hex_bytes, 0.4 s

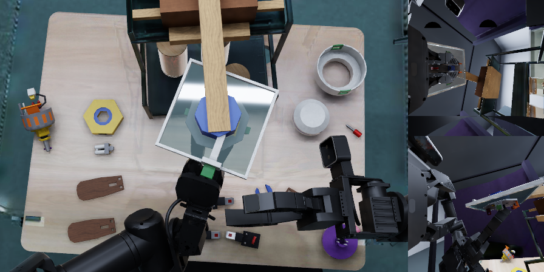R 46 804 43, -96 -28 -4, -27 95 -18, 83. L 26 853 206, 23 -63 74, -95 0 30, 18. Camera 1206, 0 98 20, 100 0 0

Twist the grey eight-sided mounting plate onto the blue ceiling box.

8008008008008008003B98008038018BD804767F8C
